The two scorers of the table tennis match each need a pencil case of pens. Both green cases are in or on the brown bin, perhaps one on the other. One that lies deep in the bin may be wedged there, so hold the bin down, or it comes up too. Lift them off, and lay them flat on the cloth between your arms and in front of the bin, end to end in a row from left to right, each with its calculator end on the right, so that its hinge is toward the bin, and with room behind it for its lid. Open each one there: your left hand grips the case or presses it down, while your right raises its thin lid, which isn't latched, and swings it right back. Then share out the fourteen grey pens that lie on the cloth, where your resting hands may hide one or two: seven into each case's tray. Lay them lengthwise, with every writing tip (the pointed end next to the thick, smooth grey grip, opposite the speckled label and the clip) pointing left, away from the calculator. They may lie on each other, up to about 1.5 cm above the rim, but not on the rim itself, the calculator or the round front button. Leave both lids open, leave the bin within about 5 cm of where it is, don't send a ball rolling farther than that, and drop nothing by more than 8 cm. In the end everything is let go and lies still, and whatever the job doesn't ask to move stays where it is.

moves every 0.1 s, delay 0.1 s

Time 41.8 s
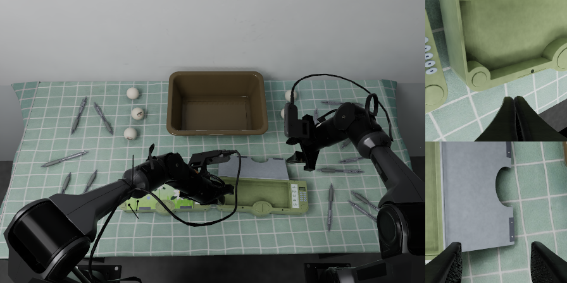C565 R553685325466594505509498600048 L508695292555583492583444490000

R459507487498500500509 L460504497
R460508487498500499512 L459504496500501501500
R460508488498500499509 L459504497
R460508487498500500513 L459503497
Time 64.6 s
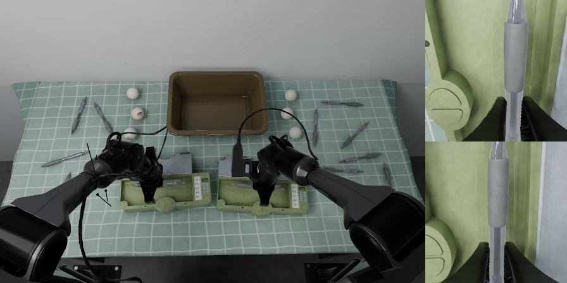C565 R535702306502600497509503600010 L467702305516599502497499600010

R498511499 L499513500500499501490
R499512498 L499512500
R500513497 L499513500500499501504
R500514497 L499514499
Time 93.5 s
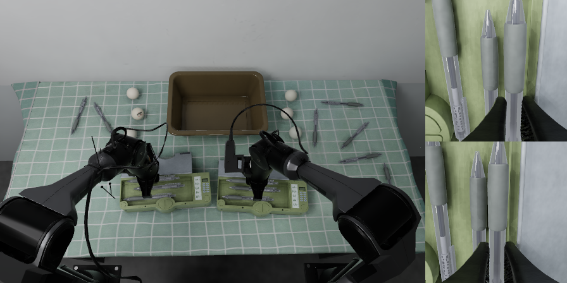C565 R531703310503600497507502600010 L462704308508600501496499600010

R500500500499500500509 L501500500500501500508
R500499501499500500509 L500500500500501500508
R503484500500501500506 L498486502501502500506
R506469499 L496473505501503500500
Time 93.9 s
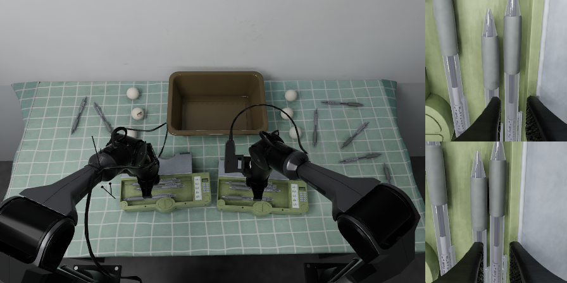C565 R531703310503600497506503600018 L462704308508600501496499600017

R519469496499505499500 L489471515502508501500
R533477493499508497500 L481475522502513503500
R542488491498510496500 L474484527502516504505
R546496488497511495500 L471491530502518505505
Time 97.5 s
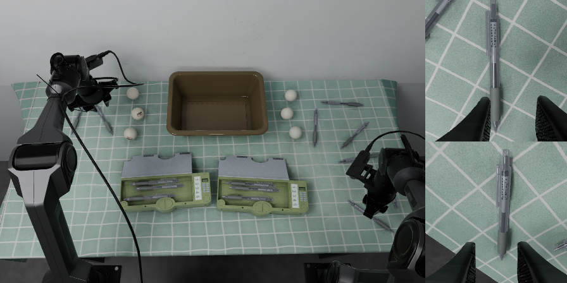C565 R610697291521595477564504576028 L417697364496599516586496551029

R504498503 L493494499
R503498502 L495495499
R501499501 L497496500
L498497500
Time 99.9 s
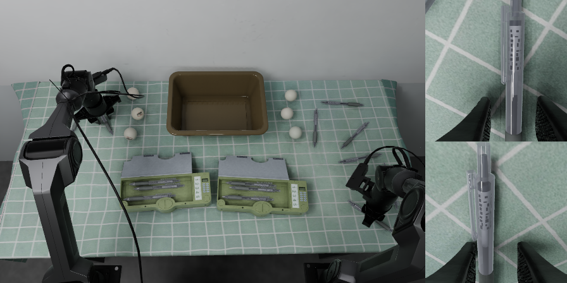C565 R617715289523595480563501578028 L414717364495600508586500551029

R498502496499500501478 L501503501500499500477
R498501497499500501478 L501502501500499500477
R498501497499500501491 L501502499499499500490
R498501497 L501502499
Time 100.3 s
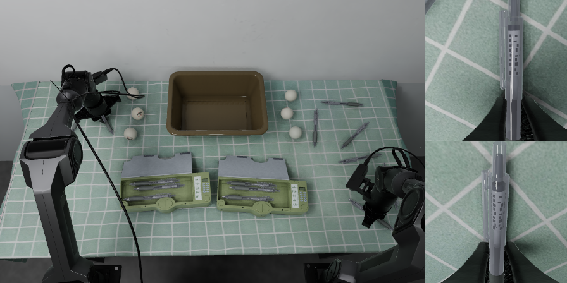C565 R617715289523595480563501577010 L414717365495599509586499551010

R498501497 L501502499
R498501497 L501501499
R499484498 L501484498
R499466498 L500467498500500500500
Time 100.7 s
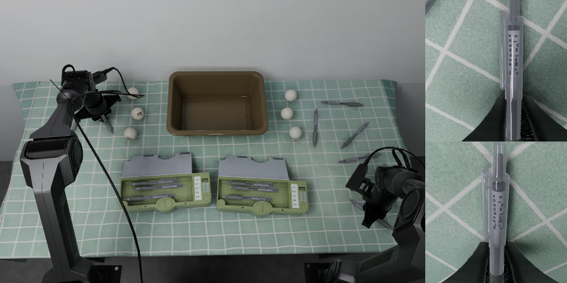C565 R617715289523595480563501578010 L414717365495599510585499552010

R499452499 L500452498502500500500
R501445503 L500441499504501501500
R502460505 L500455501504501501500
R502477504 L500473500
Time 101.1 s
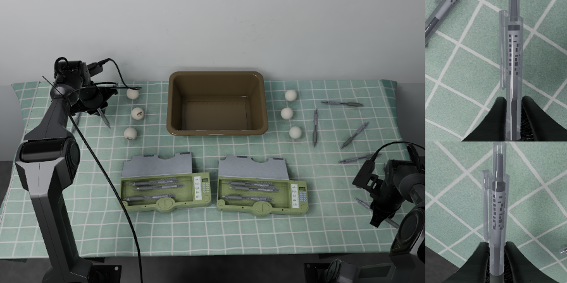C565 R616702287522595478563503578010 L414705366495599511585498552010

R502489504 L500488498
R503491505 L500492498
R503491506 L500492498
R503492506 L500493499
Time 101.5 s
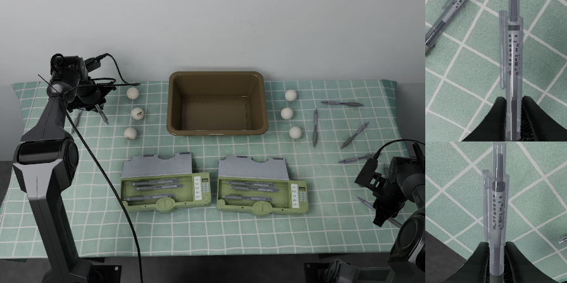C565 R616700287521595478563504578010 L414702366495599512585498552010

R503494505 L500495499
R501496503 L500497500
R501498502
hold
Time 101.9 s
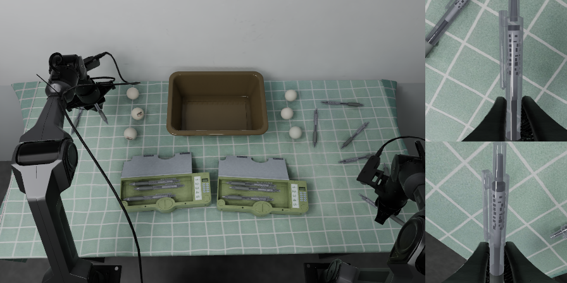C565 R617698288522595479563502577010 L414701365495599512585498552010

hold
R489500502500508500491 L507501491500507500500
R478500503500517500491 L514501482500514500500
R470501505500524500491 L519502476500519500500
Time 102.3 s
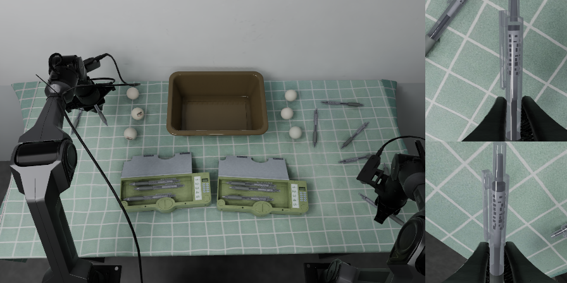C565 R616698288521595478566502575010 L414700363495599511587499549010

R468501506500526500491 L523502478502521500500
R468501505499526500491 L525502479502522499500
R467502505499526500491 L525502479502522499500
R467503504499527500491 L525502478502522499500
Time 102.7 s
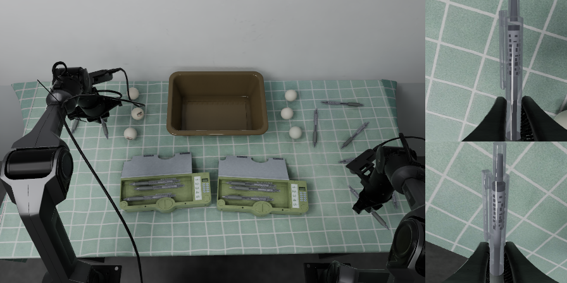C565 R606697290515595474584501554010 L420700354497599511596500528010

R467503504499527500491 L525502477502521499500
R467503504498527500491 L525502477502521499500
R467503505498526500491 L525502477501521499500
R467503505498526500491 L524502477501521499500
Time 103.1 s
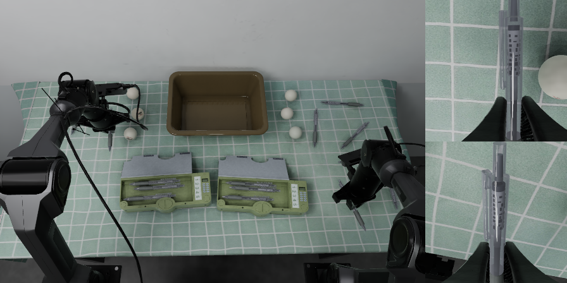C565 R596697292507595471596501527010 L427700345500599511600499503010

R467503505499526500491 L524502477501522499500
R467503504499527500491 L524503477502521499500
R467503504498527500491 L525503477502521499500
R467503505498527500491 L525503476501521499500
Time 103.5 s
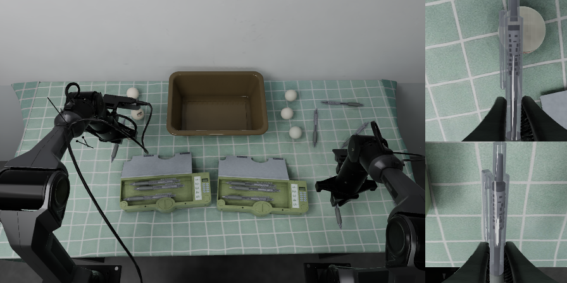C565 R586698293499595470600501498010 L434700337503599510598499479010

R467503505498526500491 L525503476501521499500
R467503505498526500491 L524503475501521499500
R467503505499526500491 L524503475501521499500
R467503505499526500491 L524503475501521499500
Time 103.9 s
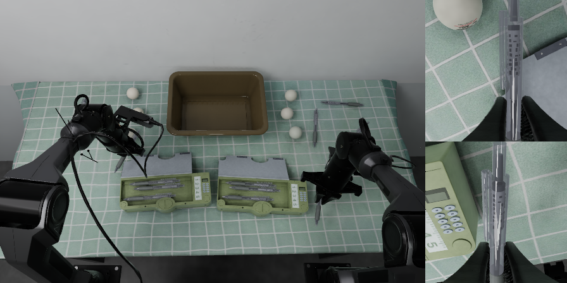C565 R575698294490595471595501469010 L441700328506599508589499455010

R467503507499527500491 L524503475501521499500
R467503508500527499491 L524503475501521499500
R467504509500527499491 L524503475501521499500
R467504509500527499491 L523503475500521499500
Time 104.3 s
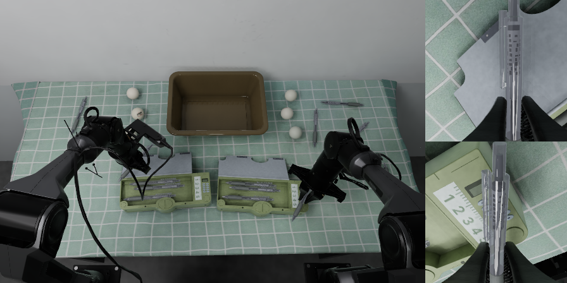C565 R565698294482595474582500443010 L449700320508599506575498434009

R467504509501527500491 L523503476500520499500
R468504510501527500491 L521503477500520499500
R468504509500526500491 L520503478500520499500
R469504508500527499491 L517503481500521499500
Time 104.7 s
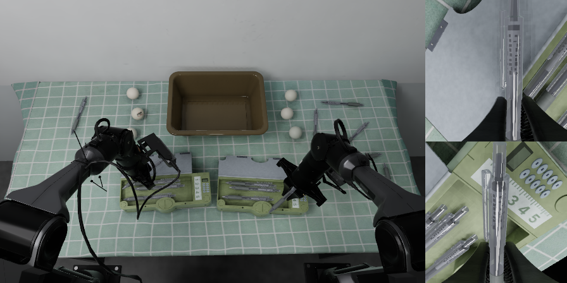C565 R554698296476595481562500421010 L455700312509600504557498418009

R469504508500527499491 L516503483500521499500
R472504508500527499491 L513503485500520499500
R474504508500527500491 L512504485499520499500
R477504508500526500491 L510505487499520499500
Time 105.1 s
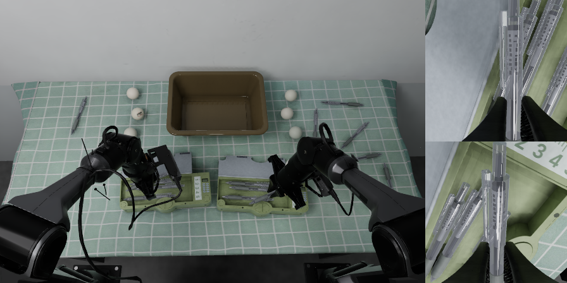C565 R544698297472595488537499407010 L460700308510599502536498407009

R480504507500525500491 L509506489499520499500
R483506505500524499491 L507507490499517500500
R486507504500523499491 L506508490499515500500
R490510502500518499491 L505510491498511500500
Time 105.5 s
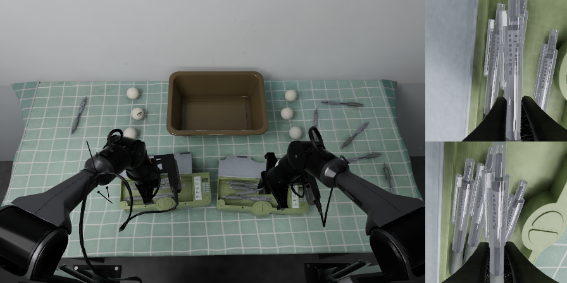C565 R537698299470595497511500401010 L463701306511599501515499401009

R494512500500514499491 L504511493498509500500
R497513499500509499491 L503512495498505500500
R499514499499506499491 L503513495498503500500
R500515498499503499491 L503514496
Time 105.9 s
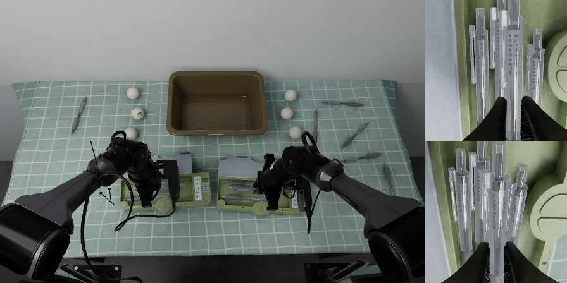C565 R534700299470595502496501400010 L463702304510599499505498400009

R500515497 L503514497
R500513497 L502512497
R500510497 L502509497
R501508497 L502507497
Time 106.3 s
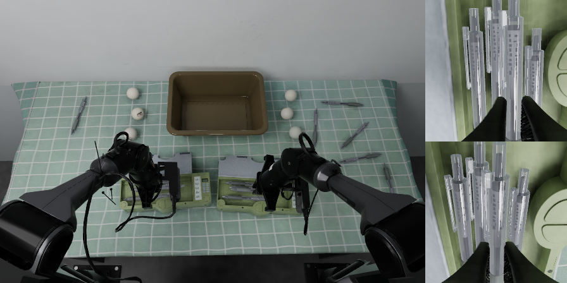C565 R534702300470595502494500400010 L463705304510599498504498400010

R501507497 L502507497
R501507497 L502507497
R501505497 L502506498
R500503498 L502505498
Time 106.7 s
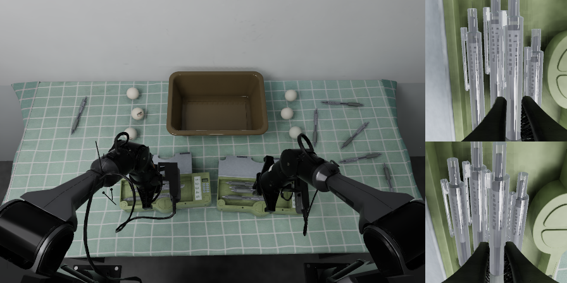C565 R534703299471596502494500400010 L463705304510599498504497400010

L501503499
hold
hold
hold
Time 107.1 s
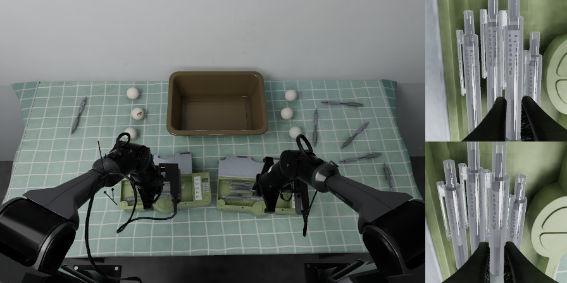C565 R534704299471596501494500400010 L464706304510599497504497400010

hold
R500500500500501500514 L500499500500500500514
R500499500500501500509 L500499500500500500508
R504484501500499500505 L498486502500499500500
R508469501500497500500 L495472504500498499500
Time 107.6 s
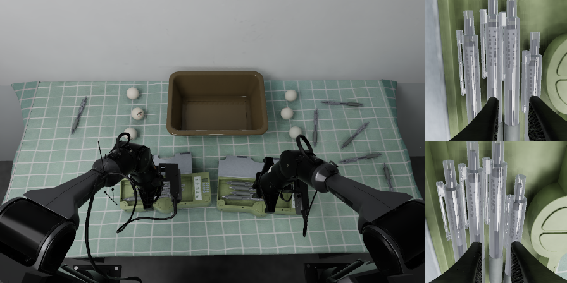C565 R534704299471596501494500400019 L464706304511599497504497400019

R521469502501491499500 L487470513501493499500
R534476504503485498500 L478475519502489499500
R543487504503480497500 L470484524502485499500
R545492504504478496500 L467489527502483499500
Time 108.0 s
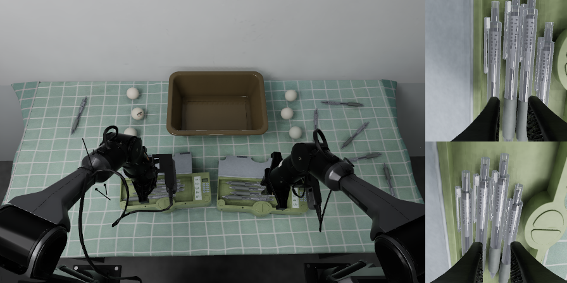C565 R541697299471596500503500400019 L460700308513599499511498401018

R546494503504478496504 L467491528502482499505
R546494503504478496500 L467493528501482499505
R546494502503477497500 L467495527501482498500
R546495502503477497500 L467496527501482498500
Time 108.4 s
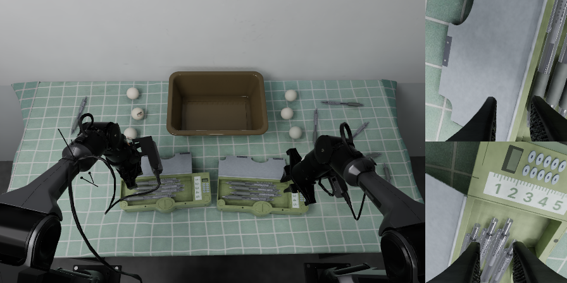C565 R556696301474597497525504403022 L449697317513599505529501404022

R547494503504477496500 L468496527501482498500
R547494504504478496500 L468496528501482498500
R547495504503478496505 L468496528501481498505
R547496503503478496505 L468496528501481498505
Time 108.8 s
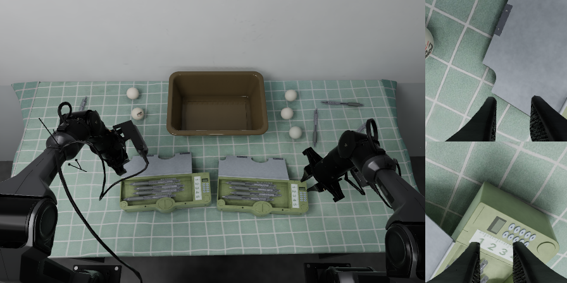C565 R571695303478597495547506412023 L439697326514599510547502412023

R547496503502478496500 L468496527501481497500
R547496503502478496500 L468495527501481497500
R548496503502478496500 L468495526501482497500
R548496503503478496500 L468495526501482498500
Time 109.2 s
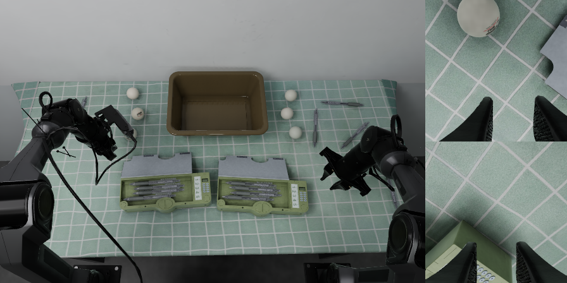C565 R585695305482598494566507426026 L428697335514598515563503422026

R548496503503478496500 L467496526501481498500
R548496502502478496500 L467496526501481497500
R548496502502478496500 L466495526501481497500
R548496502502478496500 L467495525501482497500
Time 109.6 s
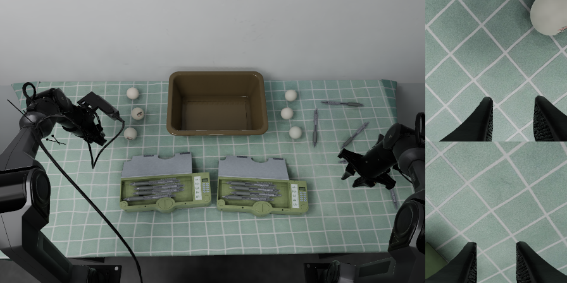C565 R600695307486599494582508443026 L418697344512597519577503436026

R548496502502478496500 L468495525501482497500
R548496502502478496500 L468495524501482498500
R546496502502479496500 L470495523501483498500
R544495501502480496500 L472495521500484498500
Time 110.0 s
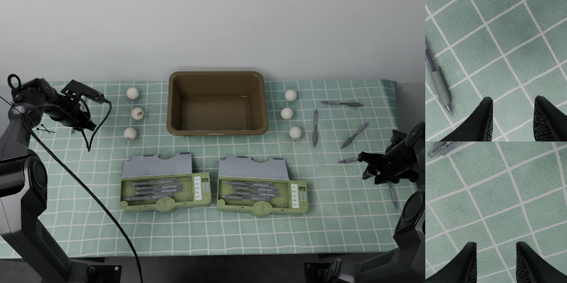C565 R615695308491599495593507464026 L408697352511597524588502452026

R539495501502482496500 L474495517500486498500
R535496501502484496500 L476495514500488499500
R529496501501487497500 L479495511500490499500
R526496501501489497500 L482496509500491500500
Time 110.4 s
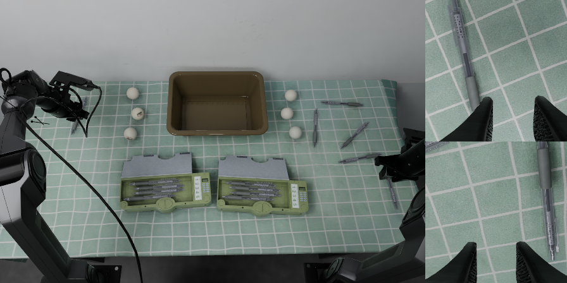C565 R626695310494600496598505483026 L401697359509596526593501464026

R523495501501492497500 L484496507500492500500
R520495501501493497500 L485496506500493500500
R518495500501494498500 L486495505500494500500
R516496500501495498500 L487495504500494500500
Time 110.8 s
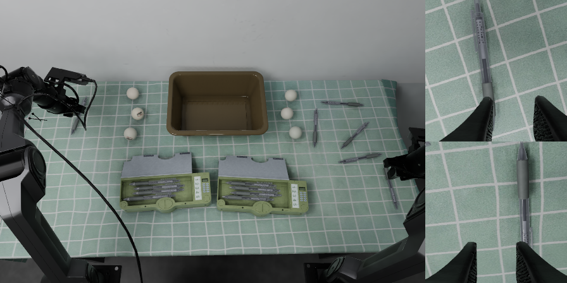C565 R631695310495600496600504492026 L397697362508596527596500471026

R513496500500496498500 L489495502499496500500
R512496500500497498500 L490495501499496500500
R512495500500496498500 L489495502500496500500
R514495499501496498500 L488495503500495500500
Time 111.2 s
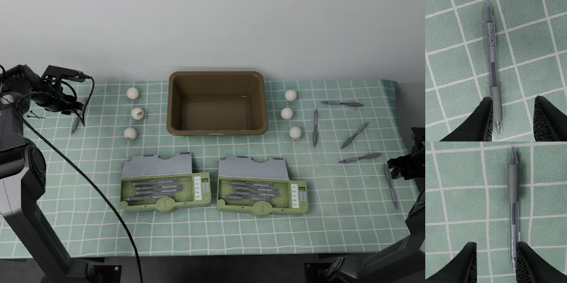C565 R634695311496600497600504496026 L396697363508596527597500474026

R514495499501496498500 L487495503500495500500
R512495499500497498500 L490496501500496500500
R509495500 L492496499499497501500
R507495500 L493495499
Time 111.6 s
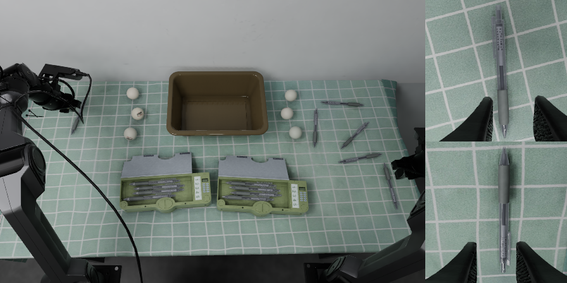C565 R636695311497600497600503500026 L394697365507596528597499477026

R506496499 L494495499
R505496498 L495495499
R505496498 L495495499
R504496498 L496496499
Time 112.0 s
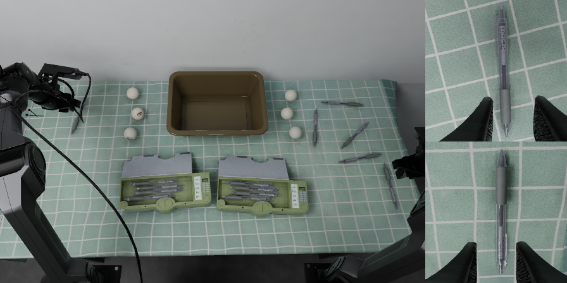C565 R637695311497600498600503500026 L393696365507596528598500478026

R503497499 L496498499
R501498499 L498499499
hold
hold
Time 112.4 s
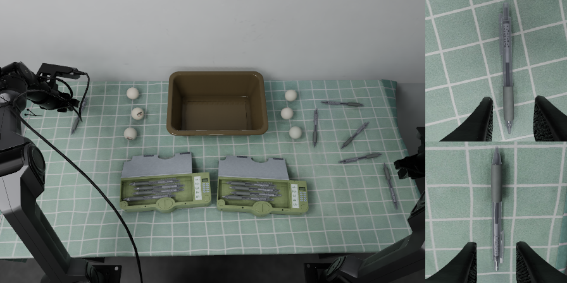C565 R637694311498600497600502500026 L392696364506596527598500479026

hold
R499511498 L501510502498499500500
R499522496 L502521504496499500500
R499532494 L503530507494499500500
R501537496 L504535508493500500500
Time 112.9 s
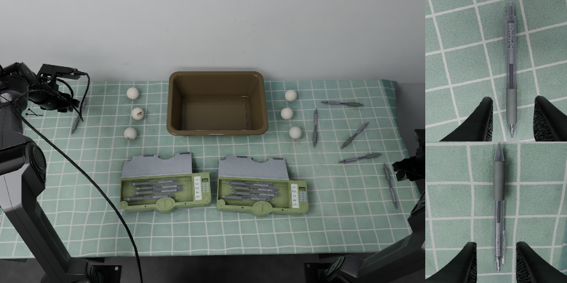C565 R637697310497600496600503501026 L391699365505597525598500481026

R501537497 L506534508493500500500
R501535498 L507532508494501500500
R501531499 L506529506495501500500
R501528500 L505526505497501500500
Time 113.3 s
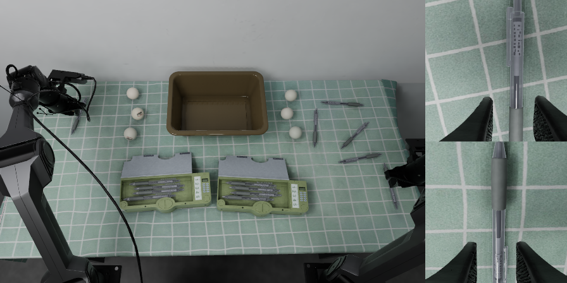C565 R637708308497600496600503501026 L391710367505598518598498482026

R501524501 L505521504
R501520502 L504517504
R500513501 L504510504
R499508500 L504505505
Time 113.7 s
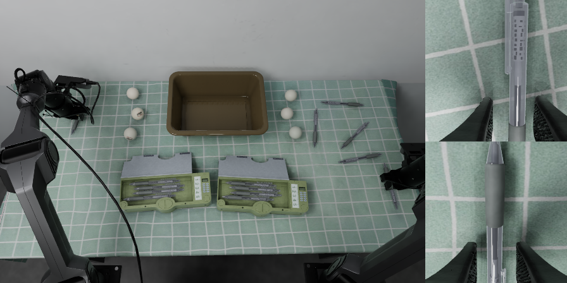C565 R638714309498600496600502501026 L392717367506599514598497482026

R498506500 L504502506
R498505500 L504502505
R498505500 L504502505
R498504500 L503502505
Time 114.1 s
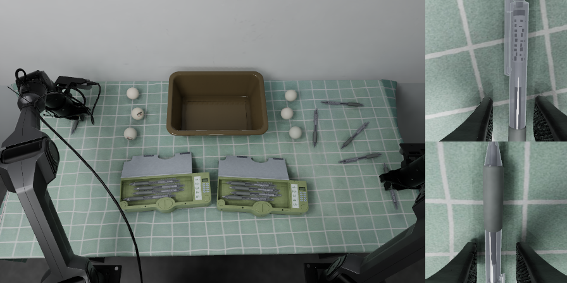C565 R638715309498600496600502501026 L392717367506599514598497482026

R498503500500500500480 L503501504501501501480
R499503500500500500480 L502501502500500501480
R498502499500500501492 L501502501500500500492
R497502498
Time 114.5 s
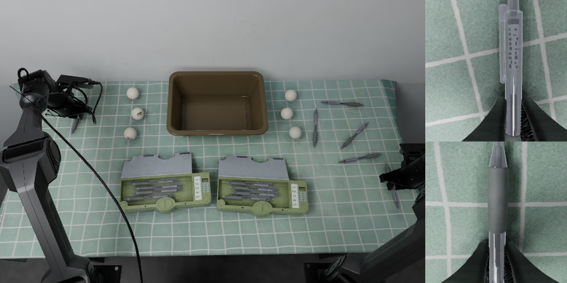C565 R639715309499600497600501501010 L393717368505599516598498481009

R497502498
R497502499
R497485499 L500484500501500500500
R498467499 L500466500502500500500
R499452499 L500451499504500501500
R502441502 L500439499507500502500
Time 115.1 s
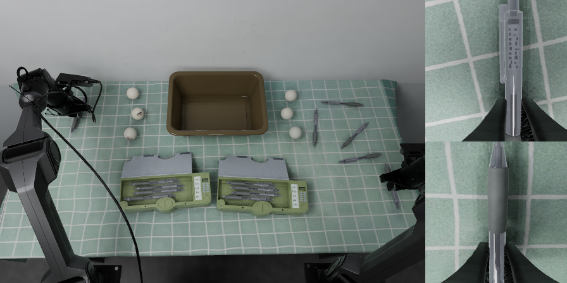C565 R637712308497600496600503501010 L393714369505598517598499481009

R505455504 L499455499505500501500
R505472503 L500476496
R504484502 L500492494
R505487503 L500495495
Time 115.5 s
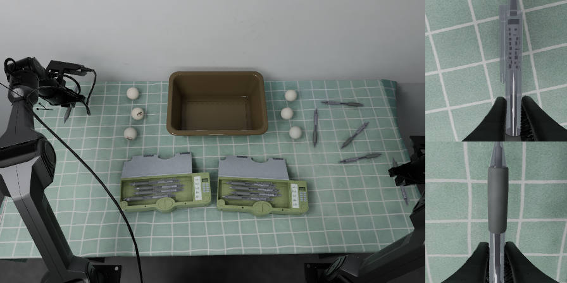C565 R637702308496600496600504501010 L392702370503597524598502480009

R505487503 L500494495
R505490503 L501494495
R503494501 L501494497
R502497501 L500495498
